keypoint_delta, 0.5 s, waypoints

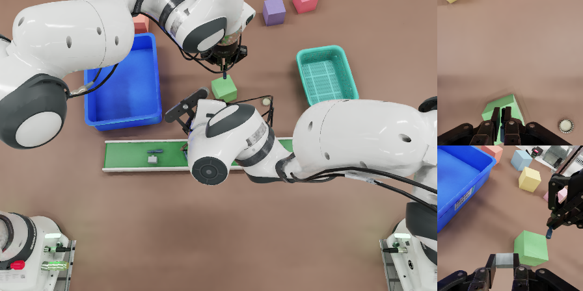R -53 907 440, -7 69 72, 81 -38 44, 23. L 1 922 584, 0 100 7, 100 0 4, 8. Camera 1038, -2 94 34, 100 2 0

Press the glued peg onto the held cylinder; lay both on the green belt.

R426507461523501499452505489 L498492498489501497505501498
